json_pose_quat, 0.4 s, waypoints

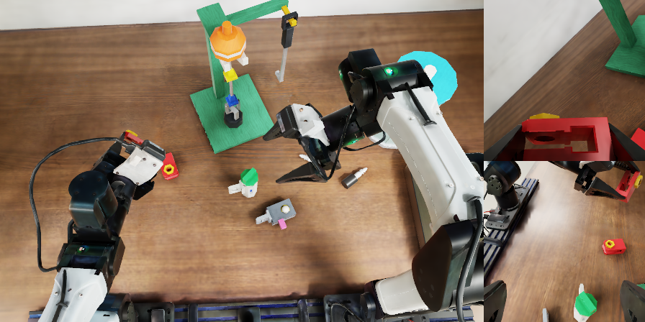R 247 -56 264, -18 86 -48, 98 20 0, 78. L 316 206 186, 94 -14 -32, -32 -74 -60, 54. Camera -1 5 890, 36 0 -93, -4 -100 -1
{"right": {"position": [0.247, -0.056, 0.264], "rotation": [0.396, -0.544, -0.668, -0.320], "gripper": 0.078}, "left": {"position": [0.316, 0.206, 0.186], "rotation": [0.153, -0.743, 0.328, -0.563], "gripper": 0.054}}

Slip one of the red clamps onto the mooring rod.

{"right": {"position": [0.243, -0.050, 0.270], "rotation": [0.403, -0.544, -0.659, -0.329]}, "left": {"position": [0.288, 0.153, 0.199], "rotation": [0.195, -0.629, 0.471, -0.587], "gripper": 0.014}}
